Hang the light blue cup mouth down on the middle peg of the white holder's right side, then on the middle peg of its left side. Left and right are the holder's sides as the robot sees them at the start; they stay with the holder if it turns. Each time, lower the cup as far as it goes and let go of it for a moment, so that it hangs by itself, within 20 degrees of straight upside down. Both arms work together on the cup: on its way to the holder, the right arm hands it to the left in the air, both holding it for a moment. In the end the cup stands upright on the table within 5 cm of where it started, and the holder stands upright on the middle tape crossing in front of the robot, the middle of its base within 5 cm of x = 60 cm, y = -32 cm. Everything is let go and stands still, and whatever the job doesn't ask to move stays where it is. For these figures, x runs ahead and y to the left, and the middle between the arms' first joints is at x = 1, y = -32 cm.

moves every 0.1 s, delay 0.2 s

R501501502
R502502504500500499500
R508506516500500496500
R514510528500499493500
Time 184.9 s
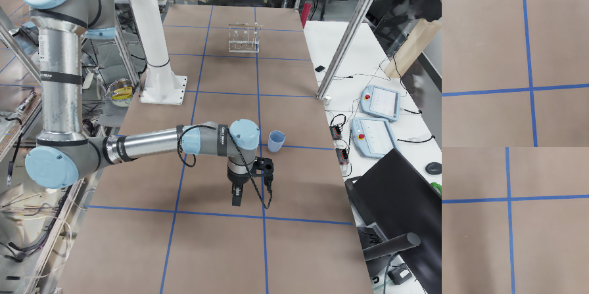C555 R515694332499600491491491401088 L558696735512599507488509401087

R523516548500499489500
R531522564500498486500
R537526577501498483500
R541529585501498481500
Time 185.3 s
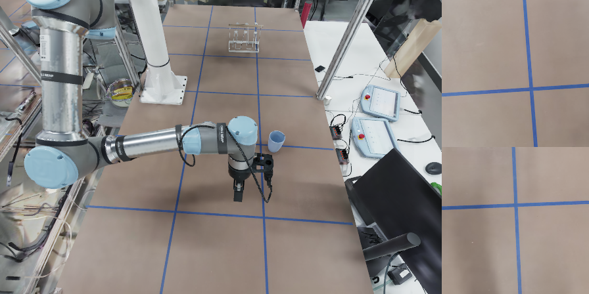C555 R518696338504600491490492401088 L558696735512599507488509401087

R543530591501498479500
R544531593501498479500
R545531595502498478500
R545531596502498478500
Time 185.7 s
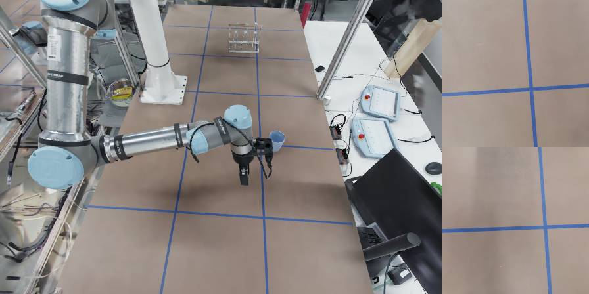C555 R528703357519598491491493401088 L558696735512599507488509401087

R545531597502498478500
R545532596502498478500
R545532596502498478500
R545532596501498478500
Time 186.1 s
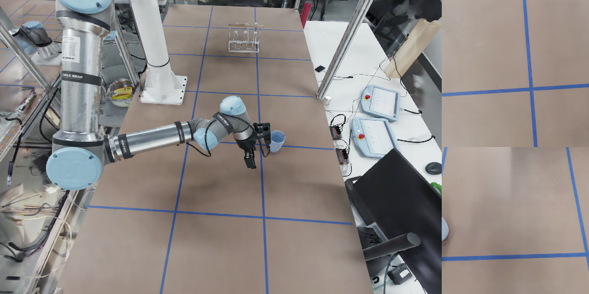C555 R540711382539592493492496400088 L558696735512599507488509401087

R544531595501498479500
R544531594501499479500
R538527583501499482500
R533524573501499484500
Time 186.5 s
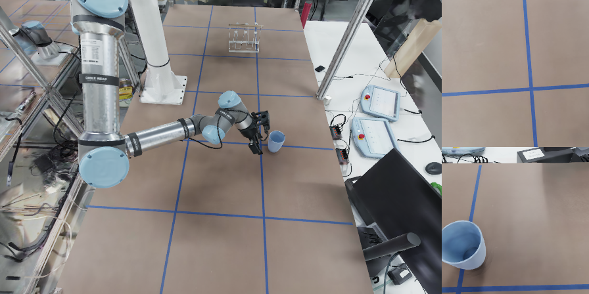C555 R550718402553585494493498400088 L558696735512599507488509401087

R524517554501499488500
R517512538501499491500
R510507523501499495500
R505504513
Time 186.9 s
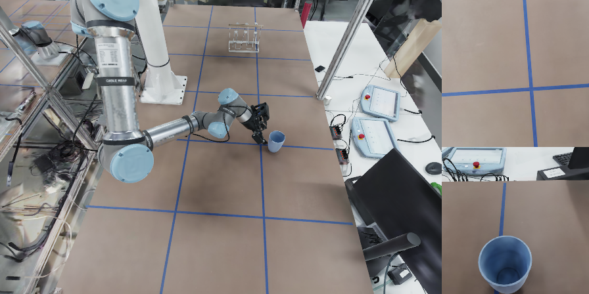C555 R558724420564577495493499400088 L558696735512599507488509401087

R502502507
R501502504
R500501503
R500501502
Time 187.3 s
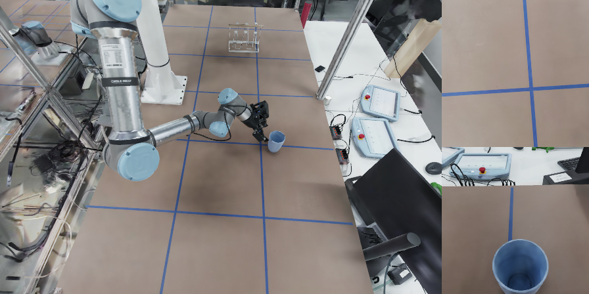C555 R560725424566575496494500400088 L558696735512599507488509401087

hold
hold
hold
hold
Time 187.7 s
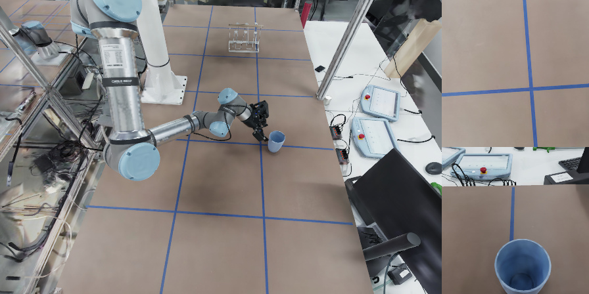C555 R560725425567575496494500400088 L558696735512599507488509401087

R501500499
R502501499
R506506499
R509510499
R515516499
R520521499
R524525499
R527528499
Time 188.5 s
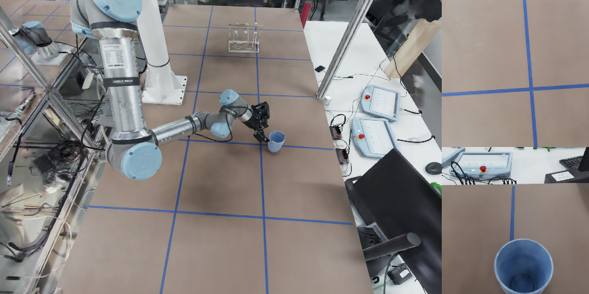C555 R561728425566575496494500400088 L558696735512599507488509401087

R528529499
R528529498
R525527498
R523524498
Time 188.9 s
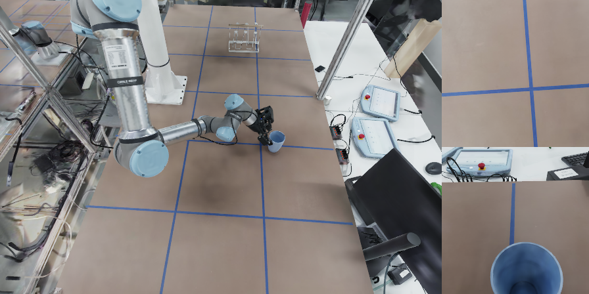C555 R567735425566575496494500400088 L558696735512599507488509401087

R517517499
R513512499
R508506499
R505503499
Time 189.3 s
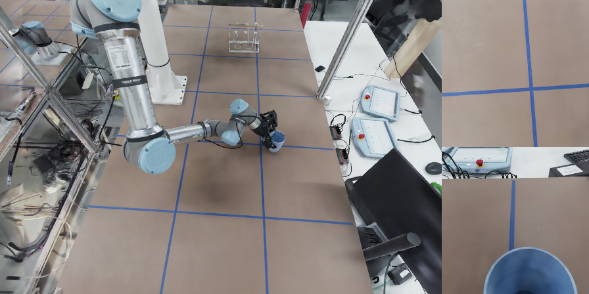C555 R572741425566575496494500400088 L558696735512599507488509401087

R503501499
R502499499
R502499499
R501499499
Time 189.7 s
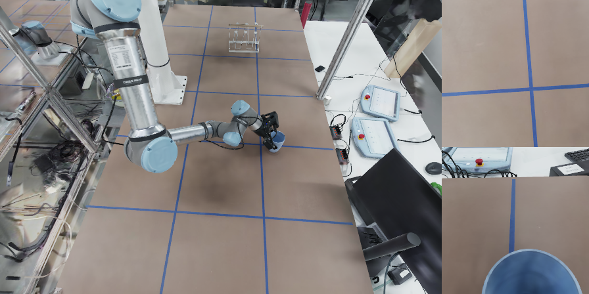C555 R574742425566575496494500400088 L558696735512599507488509401087

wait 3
R500499500500500500460 L500500498
R500500500500500500460 L499499496500498500500
R500500500500500500460 L497498486499494500500
L495496475499490500500
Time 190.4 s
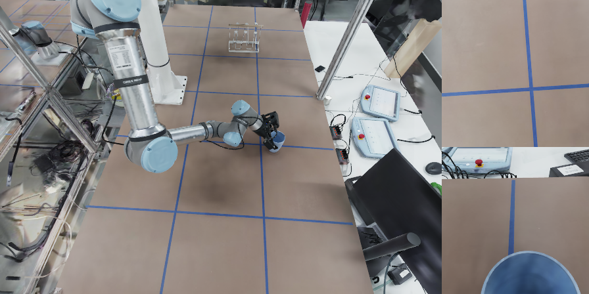C555 R574742424567575496494500400088 L558696735512599507488509401087

R500500500500500500460 L491494458498482501500
R500500500500500500460 L488492443498476501500
R500497500500500500460 L486490429497470502500
R500494500 L484488420497467502500
